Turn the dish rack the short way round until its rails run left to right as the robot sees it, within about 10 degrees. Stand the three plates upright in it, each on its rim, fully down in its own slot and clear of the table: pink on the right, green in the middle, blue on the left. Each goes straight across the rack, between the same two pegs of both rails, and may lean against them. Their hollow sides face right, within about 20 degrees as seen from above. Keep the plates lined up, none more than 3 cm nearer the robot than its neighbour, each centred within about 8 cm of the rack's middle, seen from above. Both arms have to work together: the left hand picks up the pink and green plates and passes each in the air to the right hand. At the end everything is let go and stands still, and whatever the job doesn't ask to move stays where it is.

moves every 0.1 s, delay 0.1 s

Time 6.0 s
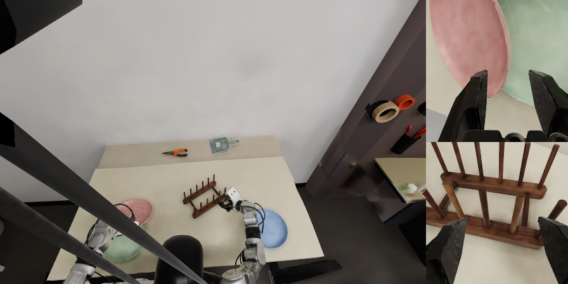C546 R513734382434548558567502574062e544715309 L407732341496594534502534406032e404686278

R492506508 L498517503
R491507509 L498520503
R493507509 L499521502
R493508509 L500519503
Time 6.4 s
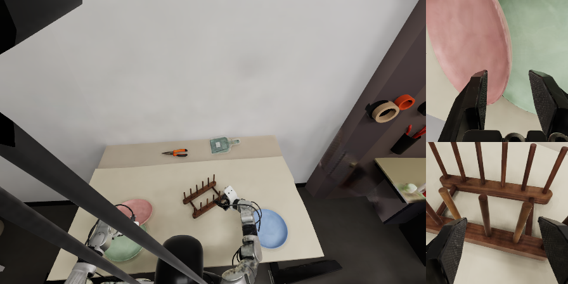C546 R509736385433548557566503575062e541714311 L407736342498594534503534406032e404689280

R493508508 L500518504
R493507508 L500515505
R494507508 L500514505
R494506507 L500512505
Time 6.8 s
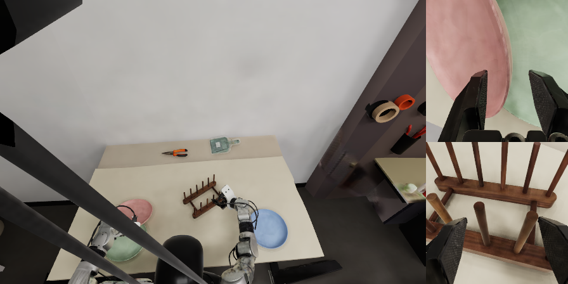C546 R507738388434548557567503575062e538713314 L407741344498594533503533406032e404694282

R494506506 L501511505
R497504504 L501507503
R498502502 L502504501
R500501501500499499468 L502502500500501500468
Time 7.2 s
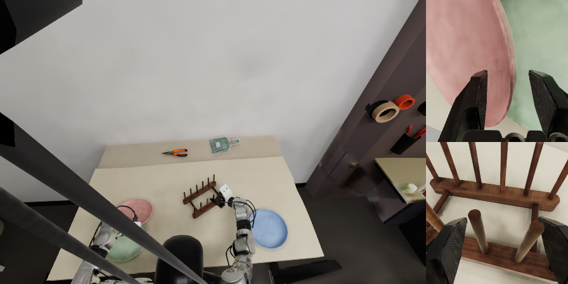C546 R505740389434548557567503574062e536712316 L406744346497594533503533406032e405696283

R499499501501499499468 L503501500500501499468
R499500500501499500481 L503501500500501499482
R499500500501499500487 L503500501500501499495
R499500500500499500487 L503500501500501500495
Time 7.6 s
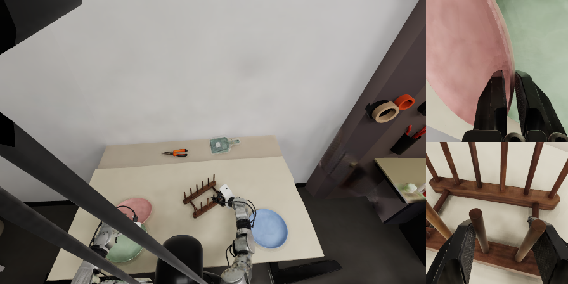C546 R505740390434548557566502575044e535712317 L406744345497594533503533406006e405696283

R500501500500500500487 L502500500500501500495
R502501496500503500490 L501497500
R504500492500506500490 L501493500
R509500484499512500490 L500487500
